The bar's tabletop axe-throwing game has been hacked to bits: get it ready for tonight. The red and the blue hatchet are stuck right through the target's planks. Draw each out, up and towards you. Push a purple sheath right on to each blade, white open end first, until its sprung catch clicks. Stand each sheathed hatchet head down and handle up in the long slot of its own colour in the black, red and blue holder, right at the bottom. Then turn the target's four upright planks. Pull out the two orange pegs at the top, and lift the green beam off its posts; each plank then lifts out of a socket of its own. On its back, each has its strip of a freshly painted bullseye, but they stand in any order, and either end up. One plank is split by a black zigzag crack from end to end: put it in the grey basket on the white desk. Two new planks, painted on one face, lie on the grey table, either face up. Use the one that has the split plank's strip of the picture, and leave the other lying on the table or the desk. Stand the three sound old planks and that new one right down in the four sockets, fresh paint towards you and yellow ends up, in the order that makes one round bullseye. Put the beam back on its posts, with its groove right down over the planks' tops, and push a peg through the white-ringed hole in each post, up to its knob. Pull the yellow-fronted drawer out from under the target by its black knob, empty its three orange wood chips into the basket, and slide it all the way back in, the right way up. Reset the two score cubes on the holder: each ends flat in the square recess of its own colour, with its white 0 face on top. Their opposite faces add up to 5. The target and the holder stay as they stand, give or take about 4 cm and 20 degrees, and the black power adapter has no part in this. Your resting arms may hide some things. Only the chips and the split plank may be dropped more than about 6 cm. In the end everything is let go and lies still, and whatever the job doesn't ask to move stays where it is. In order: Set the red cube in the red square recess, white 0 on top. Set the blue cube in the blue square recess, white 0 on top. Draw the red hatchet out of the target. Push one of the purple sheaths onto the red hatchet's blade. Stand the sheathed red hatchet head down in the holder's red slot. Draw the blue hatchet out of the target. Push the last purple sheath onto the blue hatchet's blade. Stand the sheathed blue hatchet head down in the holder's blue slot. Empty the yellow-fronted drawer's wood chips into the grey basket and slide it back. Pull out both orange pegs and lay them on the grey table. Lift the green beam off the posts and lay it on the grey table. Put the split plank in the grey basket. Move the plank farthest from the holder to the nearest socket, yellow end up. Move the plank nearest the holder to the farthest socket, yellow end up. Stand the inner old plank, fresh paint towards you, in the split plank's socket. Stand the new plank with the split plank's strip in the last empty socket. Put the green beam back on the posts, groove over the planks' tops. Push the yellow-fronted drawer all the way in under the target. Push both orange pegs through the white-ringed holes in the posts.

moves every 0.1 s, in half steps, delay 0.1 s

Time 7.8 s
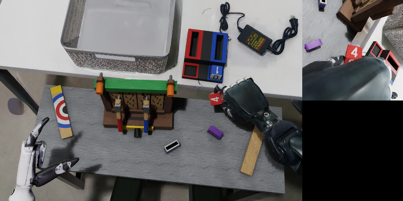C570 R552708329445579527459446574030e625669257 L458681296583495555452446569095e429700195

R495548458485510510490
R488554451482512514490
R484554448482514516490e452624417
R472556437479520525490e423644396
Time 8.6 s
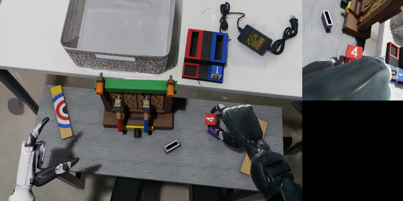C570 R548717315434568533495453588030e602709228 L458681296583495555452446569095e429700195

R460540436479530541490
R473538443480534537490e349548399
R478536448482536536490e348530407
R478548446480538535490
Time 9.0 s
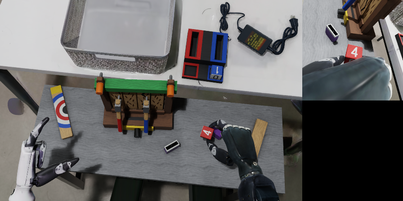C570 R546722307429555543526463589030e577719211 L458681296583495555452446569095e429700195

R482556446478538533490
R487556459482528522490
R491556471489518513490e416488455
R494552483493508507490e436488471
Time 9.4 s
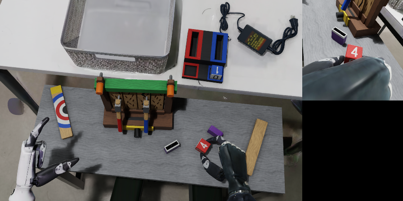C570 R544731300430550551546476586030e559720200 L458681296583495555452446569095e429700195

R493544489495504505490
R493530493
R501522494
R504514496e483496496
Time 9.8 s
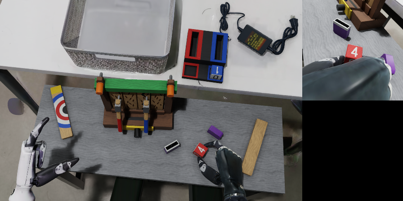C570 R543736299430549552548479585030e552719197 L458681296583495555452446569095e429700195

R504508496e483496496
R500506496
R498506496
R500506496
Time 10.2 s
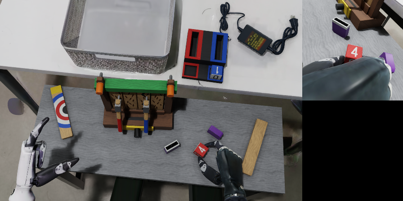C570 R544736299430548552548479585030e551718197 L458681296583495555452446569095e429700195

R502506496
R502504496
R502504496
hold
hold
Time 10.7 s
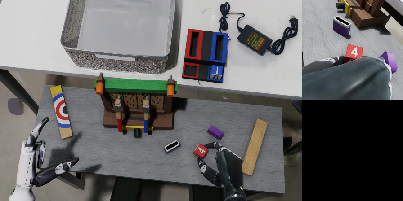C570 R543737299430549552548479585030e551718197 L458681296583495555452446569095e429700195

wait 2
R500500500500500498521 L521512506496506504500
R500500500500500498521 L544524513493512509500
R500500500500500500516 L576538515490520519500
R498502500500500500505 L598544513489528527500
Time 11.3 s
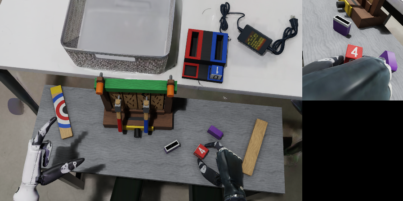C570 R544737299430550552548479585037e551718197 L465685297587503549460446574095e429701198

R511480493 L613550503486534534490
R522458485 L619554498487536540490
R539450491507500491500e500500498 L620552490487538544489e477498565
R554458498510502485500e508502501 L619552484485538544493e483498575
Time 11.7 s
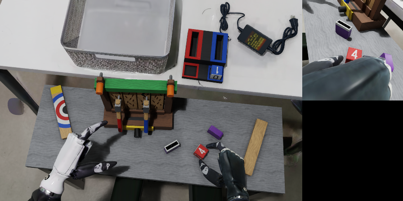C570 R548732297431551552547477585037e553719196 L488698297591533526493450586082e428702208

R571468508517502476500 L621550482486540548488
R588472516524500465500 L623548484486540550491
R619468518529502456500 L616540494487538546489
R629458519533500452500 L611534503489534544492
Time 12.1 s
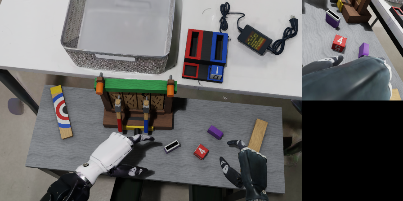C570 R563725299442555561542456579037e561719195 L511712293576565497532467589064e431703225

R637454518530500448500 L600530514491528543490e580506615
R639454518528500448500 L595526521491528541493e598502611
R625452518525500453500 L592520527491524541500
R611454515523500457500 L587520534493520543500
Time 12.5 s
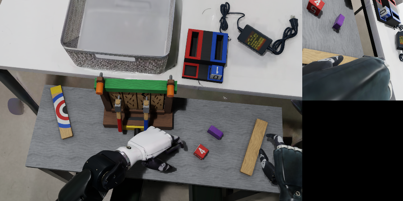C570 R588717302461557572524431568037e579719195 L527721295548585478555490583052e445702246

R574460511518498468500 L574510534495518541500
R547470509512496479500 L562506529496516539500e603470572
R521480506505496489500 L547506525498514532500e596478545
R511490505 L548504513493510525500
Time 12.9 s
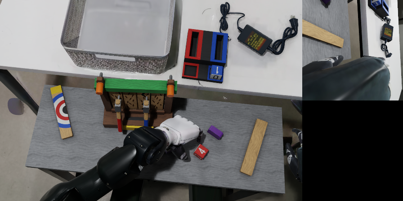C570 R599712303468556576512422562037e590717195 L538725301520594471564510577052e461696262

R504492504e520494500 L531512510495506523500
R502494502e518494498 L521514512500504518500
R504494502 L511508505501502510500e530498498
R504494502 L506502499e519504492
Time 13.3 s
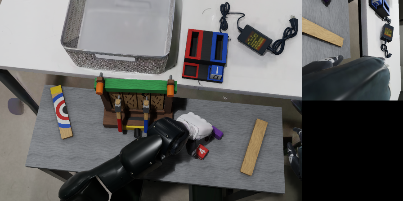C570 R599712303468557576511423562037e592716195 L542729303506595469564520575052e470693266

L506498497
hold
hold
hold
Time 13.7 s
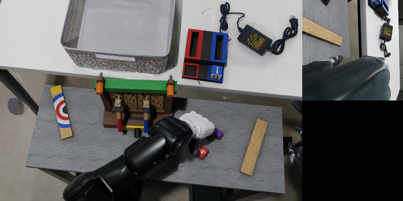C570 R599712303468557576510422562037e593716195 L543728303507595469564519574052e472694266

hold
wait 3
L500512498
L498522496
L497526494498500498500
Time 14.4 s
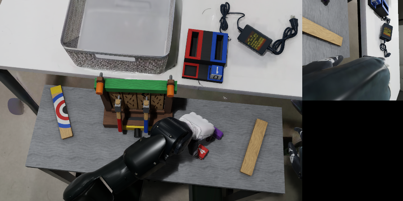C570 R599712303468556576511422562037e593716195 L542730302506595468564520574052e472694265

L498522496
L500516496e510512481
L500514498e512512480
L503514494
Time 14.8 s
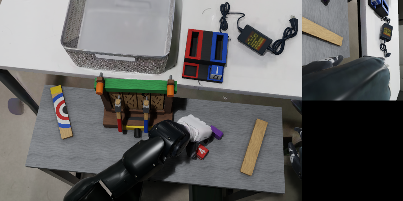C570 R599712303468556576511422562037e593716195 L542733302507595468564520574052e472696262

L502516496
L500510500
L500504500500502500500
hold
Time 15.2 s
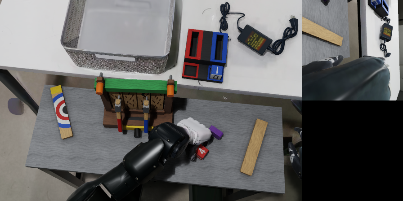C570 R599712303468556576511422562038e593716195 L541736301506594467564521573052e473697261

L502500502500500500460
L502498502500500500460
L502498502502500500477
L500498502502500500477
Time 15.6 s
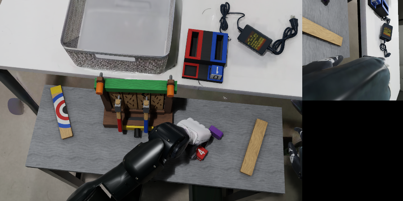C570 R599712303468556576511422562038e593716195 L541736301506594467564522573030e473697261

L502498500500500500477
L502498502
L500500500
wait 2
L496478504502502502490
L495456511506506503490
L490456521518516512490
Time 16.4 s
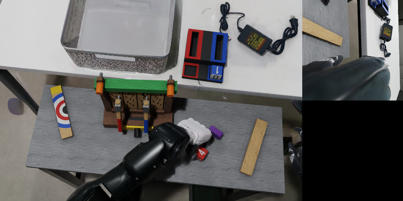C570 R599712303468556576511422562038e593716195 L542733300505594468566521572030e473696262

L482470532525526521490
L479478541529530523490
L480478551535530522490
L480476557539530520490
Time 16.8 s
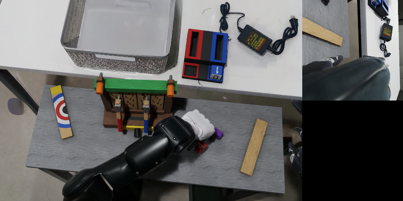C570 R599712303468556576511422562038e593716195 L539728307487598487576518562030e471691269

L483474560540530517490
L487470564542530513490
L493466561543532509490
L501464556543532503490e468468532
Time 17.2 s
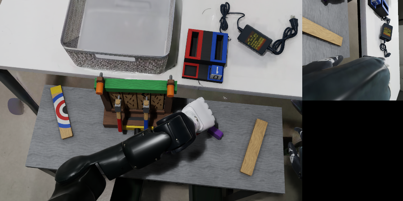C570 R599712303468556576511422562038e593716195 L537723318480596519587509549030e467686275

L506466550540532499490e465470528
L509464543542532497490
L512462537541530493490
L511466527539530487490
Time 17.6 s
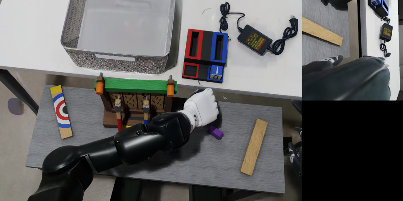C570 R599712303468556576511422562038e593716195 L541716326492586550596493528030e461682279

L507470521537528486490
L498474520537522490490
L496478519539518491490
L493482525538514498490
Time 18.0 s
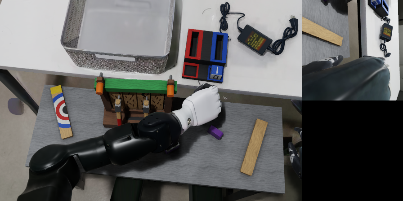C570 R599712303468556576511422562038e593716195 L543708331511568573598479506030e455681279

L488488532537510506490
L487494540534502512490
L489498542530498517490
L489496542528496517490
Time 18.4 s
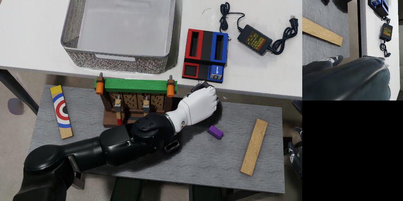C570 R599712303468556576511422562038e593716195 L540708338508550586599486499030e453680279

L491494541524496517490
L489496542522494518490
L487494546522492518490
L485494546522490518490
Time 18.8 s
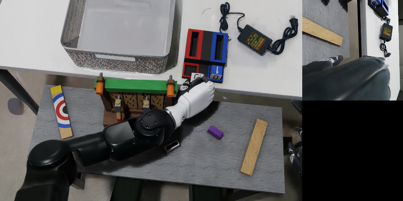C570 R599712303468556576511422562038e593716195 L538708346500535594600498500029e456678281

L485494546522490518490
L491506529514492513490
L494520517507494507490
L497514506
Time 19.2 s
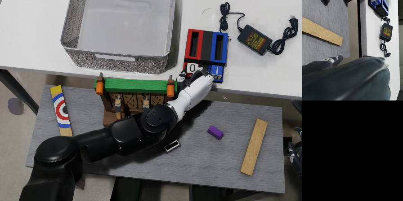C570 R599712303468556576511422562038e593716195 L536709352493525597600507506029e459677282

L498506502
hold
hold
L501496506502502500490
L501494512504504502490
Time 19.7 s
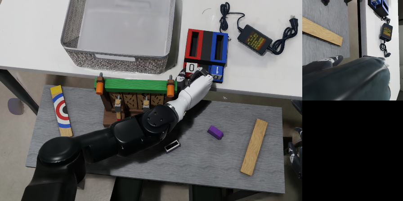C570 R599712303468556576511422562038e593716195 L536710353492525597600507506029e460677282

L501496512504504502490
L499502510
L497508508
L497510506
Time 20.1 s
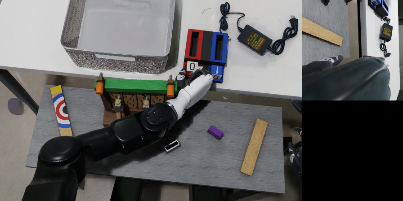C570 R599712303468556576511422562038e593716195 L536710354494523597600508504029e461677282

L496508504
L498502502
hold
hold
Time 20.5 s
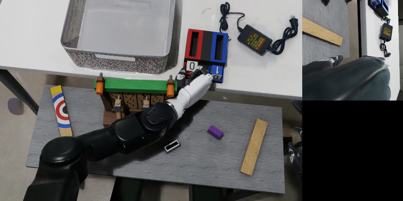C570 R599712303468556576511422562038e593716195 L536711354494523597600508504029e461677282

hold
L500498500498502502490
L498502502
L498506502
L498506504
L500506504
L498508502e507514489
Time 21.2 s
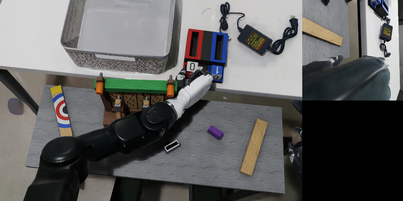C570 R599712303468556576511422562038e593716195 L536712354495523597600509503029e462678282

L500508500e507516487
L500512498
L502516496
L500510498
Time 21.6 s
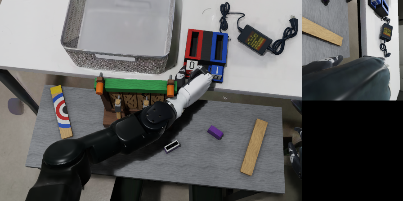C570 R599712303468556576511422562038e593716195 L536713355495523597600509503029e462679281

L500504498
hold
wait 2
L500502498500500500523
R498498500 L502500498500500500523
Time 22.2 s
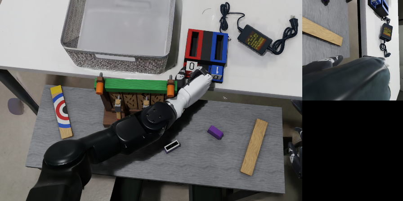C570 R599712303468556576511422562038e593716196 L536713355495523597600509503029e463679281

R480498518503494488500 L502502498500500500516
R464498538501486478500 L500500498500500500505
R446492557506480463500 L499484488
R439484566508478449500 L495466476500498500500
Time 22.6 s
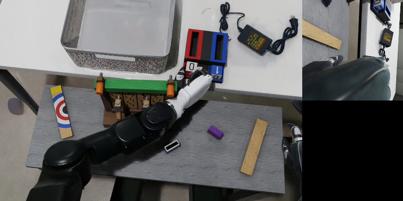C570 R593712309472560575494421561038e595716201 L537712354496523597600508502039e462679281

R434480568511474442500e547484573 L507454471500500496500
R439476568513474440500e555476578 L517454470499504492500
R454478568513476436500 L530456464497510488500
R458476569513476436500 L536458460494512485500
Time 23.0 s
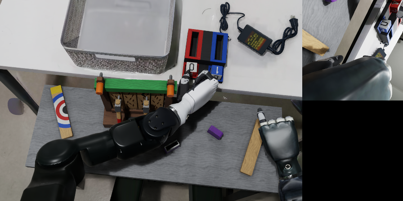C570 R579711321485565574451430552038e601713214 L541704347500524597600504499039e458679281

R450476568511476442500 L538450449491516479500
R450476568510476446500 L539442437487518475500
R447474565510478448500e536450597 L519440419480522470500
R447472563512478450500e536444597 L499442407473524463500e444522472
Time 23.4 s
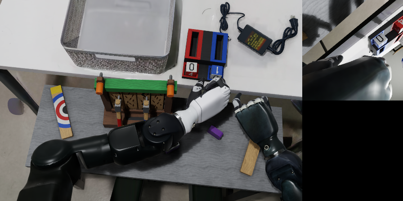C570 R567711331497566575420453537038e606707229 L548693333518532593598485486039e454680279

R463468559514482452500 L454478419470516469500e422532455
R470468556513486456500 L423514430467508476500
R465478546509486461500 L407546448466500486500
R465482542510488465500e508452568 L407560459467496492500
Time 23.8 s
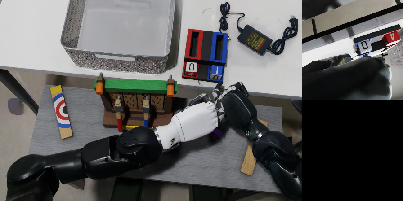C570 R559708340507559580405479524038e609699244 L538692318533547582592464484039e440684271

R468482538511490471500e507450564 L409564462469494496500
R474478539513490470500 L409566464470492498500
R489482540513494476500 L411566466470490498500
R485498530508494483500 L413566466470488498500
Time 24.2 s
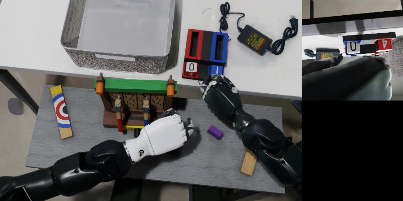C570 R554707346513552584401498516038e609693253 L521705311531563571591459496039e426686260

R488502516503496492500 L411568466470486498500
R489498507e504482518 L409568464470484498500
R494496503e508480513 L405568465470480498500
R505492505 L403566463470478498500
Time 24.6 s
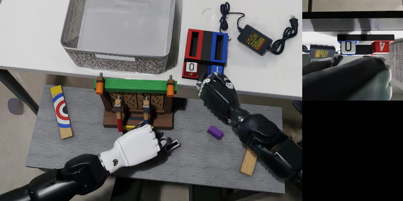C570 R550709347511551585401501512038e608690257 L505717304527576559590458514039e415686247

R511492507 L397562466469472494500
R506498503 L392556470469468492500e458494416
L387544483473460489500
L388532493476456485500
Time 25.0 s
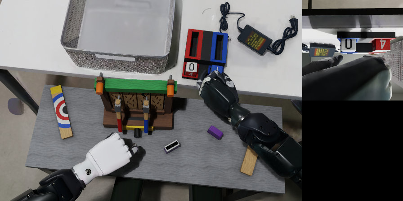C570 R551708348512550586401501514038e609689257 L486727299522586547581457541039e407685234

Re507486507 L395506514486452480500
Re507486507 L399486534495448476500
R504494504 L408452553506444469500e513522436
R502494504 L410432561514444466500e531536438
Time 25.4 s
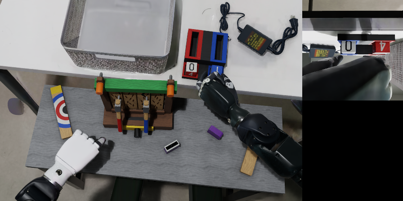C570 R552708348513550586401501514038e610688258 L466724306520584550553448567039e405686222

L418416556520446463500
L421406550524450465500
L433418528521462471500
L443434511518472478500e542532461
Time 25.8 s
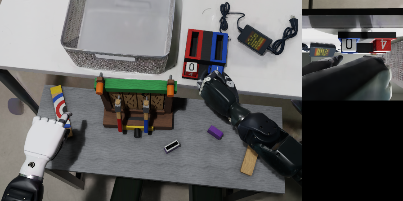C570 R552708348513550586401501514038e610688258 L450706316518571568515430570039e410691213

L460462499511484487500e544532461
L475482493505490491500
L489496493
Re504492504 L498498498
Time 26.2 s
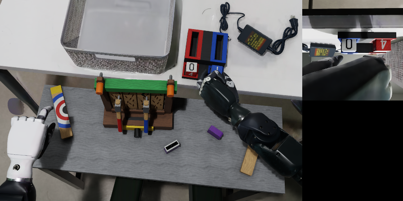C570 R552708348513550586401501514038e610687258 L445701316517566573504425566039e415695208

Re504492504
hold
hold
hold
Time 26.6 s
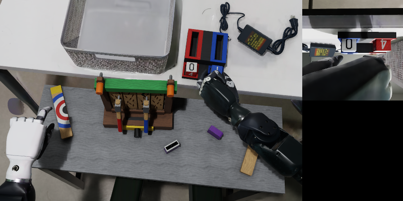C570 R552708348513550586401501514038e610687259 L445701316517566573504425566039e415695208

hold
R506504501
R510506503500502500500
R509514505
R501518506
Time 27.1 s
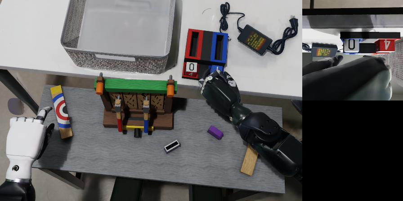C570 R554708350514550585401501516038e610687259 L445701316517566573504425567039e415695208

R495520505
R488518503
R488514501
R488514503
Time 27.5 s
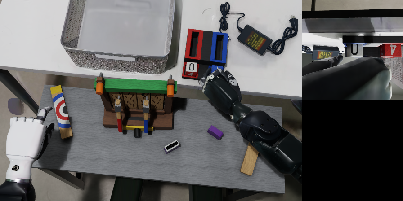C570 R555711351515550585401501517038e609687259 L444701316517566573504425567039e415695208

R490516503
R490514501
R490508499
R492504497
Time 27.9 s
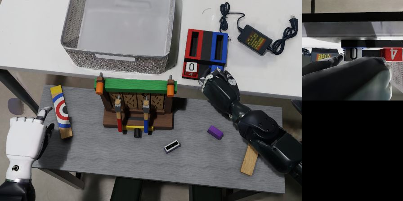C570 R555713352515550585401501517038e608688259 L444701316517566573504425567039e415695208

R492502497500496500460
R492502497500496500460
R494502497500498500477
R496502496500498500477
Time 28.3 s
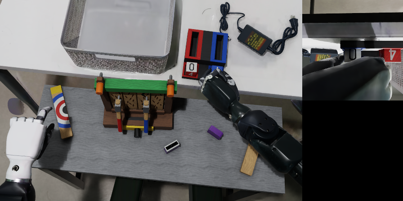C570 R554713352514550585401501516029e608688260 L444701316517566573504425567039e415695208

R496502498500498500477
R496502498
hold
hold
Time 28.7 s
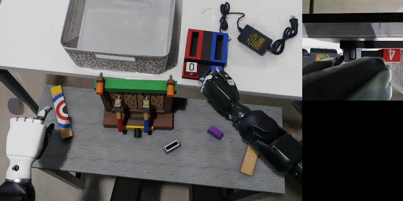C570 R554713352514550585401501515029e608687260 L445701315517566573504425567040e415695208

hold
R498474500
R500450500500500502490
R494434497502506516490
R487426495503510528490
R487432491501516540490
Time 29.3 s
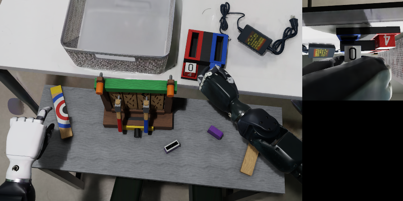C570 R551703351511551585402492517029e608687260 L445701315517566573504425567040e415695208

R486432487498520551490
R489442489493524559490
R491450491487526562490
R500464502483530562490
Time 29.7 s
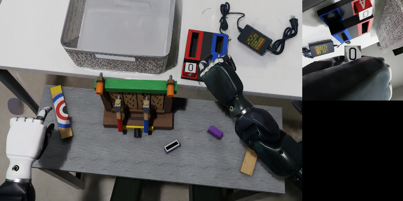C570 R550689350504557582417457534029e604691259 L445701315517566573504425567040e415695208

R501472508481530561490
R505488522475532559490
R504494530473534558490
R501506542468536552490e397510530
